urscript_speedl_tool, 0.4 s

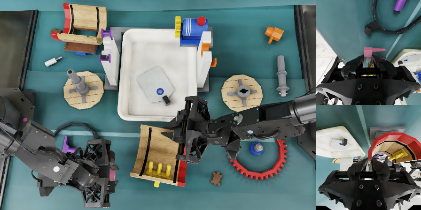R 16 682 146, -69 71 12, -19 -2 -98, 8. L -121 720 41, 28 96 0, -3 1 100, 25. Camera 785, -1 95 30, 100 1 0

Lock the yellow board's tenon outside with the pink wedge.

speedl(in_tool([0.000, 0.000, 0.000, 0.00, 0.00, 0.00]), a=5) # right
rq_move(255) # right
speedl(in_tool([0.010, -0.008, -0.016, -0.07, 0.05, -1.05]), a=5) # left
rq_move(202) # left
